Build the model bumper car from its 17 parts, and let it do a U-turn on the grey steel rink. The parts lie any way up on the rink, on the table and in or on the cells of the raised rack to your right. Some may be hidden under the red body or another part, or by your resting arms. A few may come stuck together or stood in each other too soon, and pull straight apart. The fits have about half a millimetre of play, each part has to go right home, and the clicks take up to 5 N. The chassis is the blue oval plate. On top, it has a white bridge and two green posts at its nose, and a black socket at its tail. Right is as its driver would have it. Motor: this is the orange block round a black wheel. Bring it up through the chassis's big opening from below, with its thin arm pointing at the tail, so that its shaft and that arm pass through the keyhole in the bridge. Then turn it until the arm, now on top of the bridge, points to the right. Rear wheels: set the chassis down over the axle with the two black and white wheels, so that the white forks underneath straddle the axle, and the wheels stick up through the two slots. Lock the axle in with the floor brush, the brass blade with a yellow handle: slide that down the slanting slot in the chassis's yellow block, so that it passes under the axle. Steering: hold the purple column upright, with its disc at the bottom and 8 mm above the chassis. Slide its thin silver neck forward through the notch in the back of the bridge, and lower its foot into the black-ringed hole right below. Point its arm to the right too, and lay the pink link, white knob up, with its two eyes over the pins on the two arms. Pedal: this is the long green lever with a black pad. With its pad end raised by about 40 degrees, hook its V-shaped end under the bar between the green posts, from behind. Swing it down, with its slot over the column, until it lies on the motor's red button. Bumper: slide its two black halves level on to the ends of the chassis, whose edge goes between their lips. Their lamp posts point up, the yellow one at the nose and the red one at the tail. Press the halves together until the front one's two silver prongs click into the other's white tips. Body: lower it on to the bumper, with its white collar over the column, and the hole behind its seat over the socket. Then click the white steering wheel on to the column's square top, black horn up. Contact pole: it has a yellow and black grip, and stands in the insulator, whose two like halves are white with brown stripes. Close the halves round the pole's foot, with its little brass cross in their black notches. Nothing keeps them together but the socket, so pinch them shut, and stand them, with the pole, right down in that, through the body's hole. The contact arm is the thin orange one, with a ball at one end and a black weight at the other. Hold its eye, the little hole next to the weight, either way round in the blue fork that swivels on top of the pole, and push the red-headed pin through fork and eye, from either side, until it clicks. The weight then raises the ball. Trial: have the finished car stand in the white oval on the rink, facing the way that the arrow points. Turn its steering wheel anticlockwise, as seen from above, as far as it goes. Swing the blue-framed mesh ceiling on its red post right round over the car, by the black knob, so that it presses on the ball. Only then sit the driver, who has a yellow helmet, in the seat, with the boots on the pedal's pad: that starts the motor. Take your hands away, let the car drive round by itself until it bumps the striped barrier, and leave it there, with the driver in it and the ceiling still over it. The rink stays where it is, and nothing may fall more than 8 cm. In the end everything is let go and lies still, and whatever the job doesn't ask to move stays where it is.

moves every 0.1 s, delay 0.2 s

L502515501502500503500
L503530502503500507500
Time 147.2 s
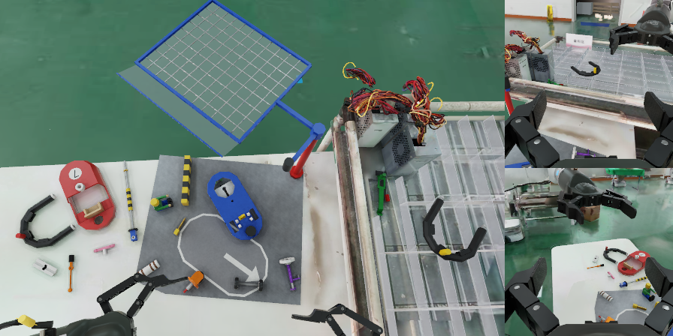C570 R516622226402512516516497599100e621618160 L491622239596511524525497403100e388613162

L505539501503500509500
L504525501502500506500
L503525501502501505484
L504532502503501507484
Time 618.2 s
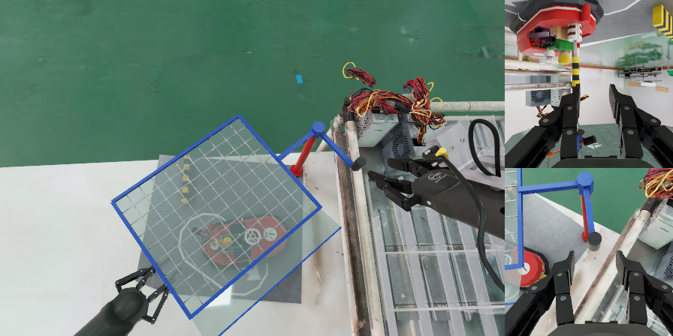C570 R570641301466576555585499553045e611568192 L464693259558542569423499564031e384604162

L497500496
L499501498
L499502498
L499502499
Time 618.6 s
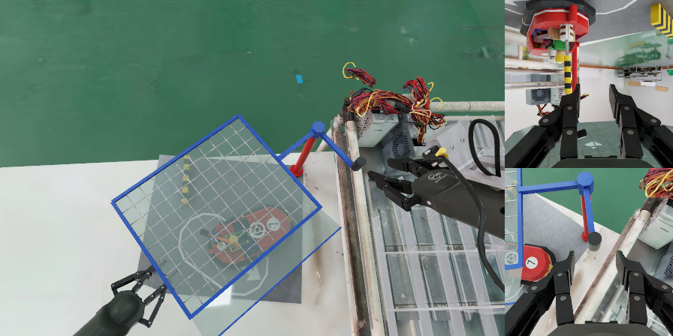C570 R570641301466576555585499553045e611568192 L463692258558542570423499564031e384603161

L499502499
L498502499
L498502498
L498502498
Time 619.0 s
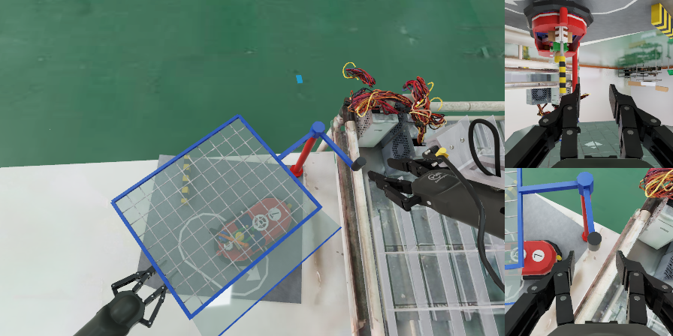C570 R570641301466576555585499553045e611568192 L463692258558542569424499564031e384603161

L499501499
L498502499
L498502499
L498502499
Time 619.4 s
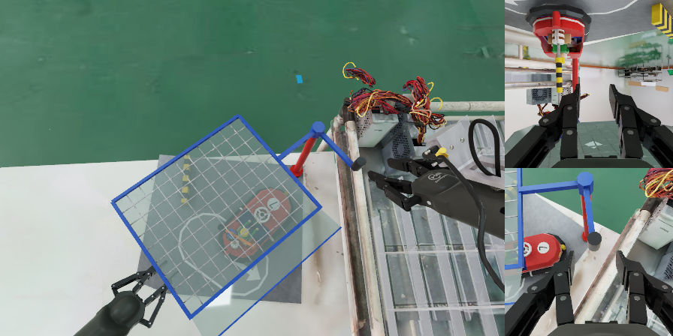C570 R570641301466576555585499553045e611568192 L463692258558542569424499565031e384603161

L498502499
L498502499
L498502499
L498502499
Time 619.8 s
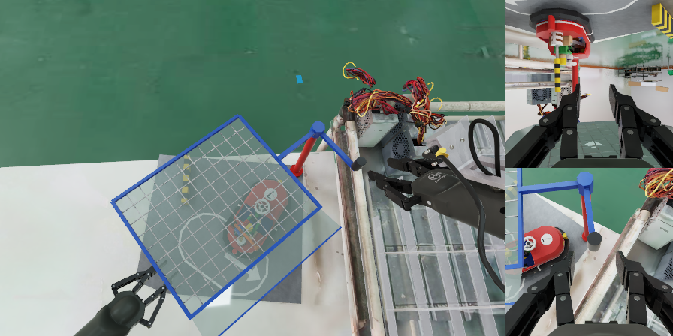C570 R570641301466576555585499553045e611568192 L463692258558542569424499564031e384603161

L498502499
L498502499
hold
hold
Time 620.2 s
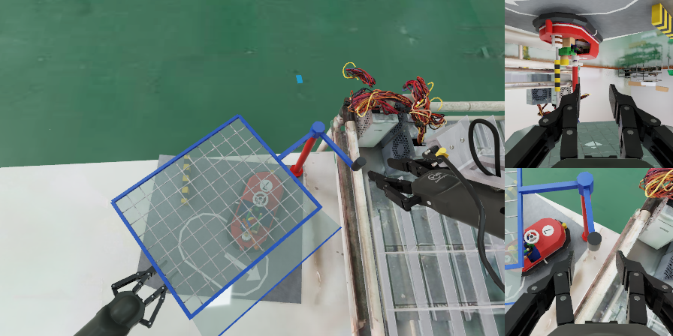C570 R570641301466576555585499553045e611568192 L463692258558542569424499564031e384603161

hold
hold
hold
hold
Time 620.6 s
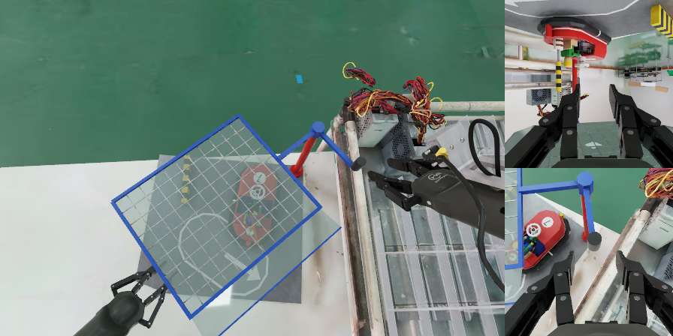C570 R570641301466576555585499553045e611568192 L463692257558543569423499564031e384603161

hold
hold
hold
hold
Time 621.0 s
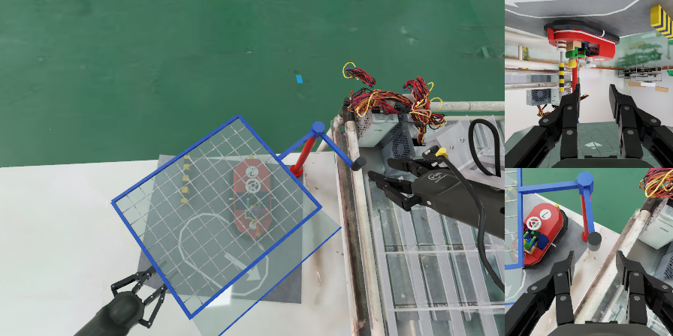C570 R570641301466576555585499553045e611568192 L463692257558543569423499564031e384603161

hold
hold
hold
hold
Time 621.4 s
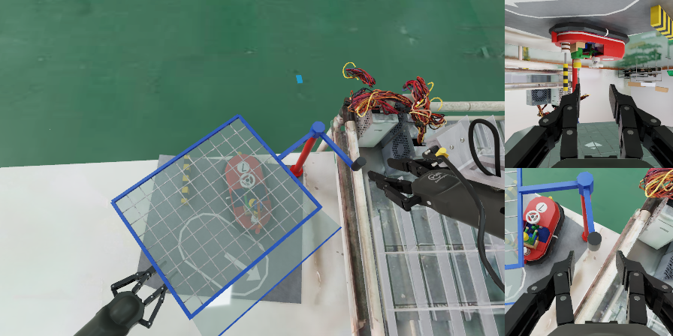C570 R570641301466576555585499553045e611568192 L463692257558543569423499564031e384603161

hold
hold
hold
hold
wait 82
done
